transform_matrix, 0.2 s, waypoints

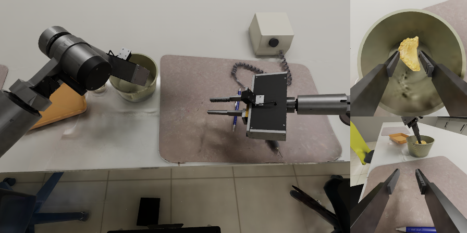R 507 -161 89, 25 85 -46, 96 -29 0, 32. L 643 67 58, 45 -21 -87, -43 -90 -1, 37. Camera 269 -41 555, 41 -3 -91, -4 -100 1
right matrix: 0.132 0.958 0.254 0.507 0.442 -0.287 0.850 -0.161 0.887 0.000 -0.462 0.089; gripper: 0.032
left matrix: 0.782 -0.430 0.452 0.643 -0.376 -0.903 -0.210 0.067 0.498 -0.006 -0.867 0.058; gripper: 0.037

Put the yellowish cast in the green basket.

right matrix: 0.135 0.956 0.260 0.507 0.444 -0.293 0.847 -0.162 0.886 0.001 -0.464 0.086
left matrix: 0.785 -0.432 0.444 0.643 -0.380 -0.902 -0.207 0.067 0.490 -0.007 -0.872 0.044; gripper: 0.030
